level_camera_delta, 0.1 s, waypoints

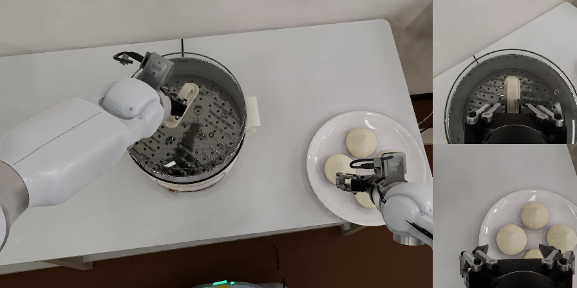R 332 1088 283, -4 89 46, 100 0 9, 90. L -78 942 408, 23 89 40, 87 0 -50, 18. Camera 1241, 0 95 31, 100 0 0

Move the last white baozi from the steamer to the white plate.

R499501501500500500501 L498518496499500500482
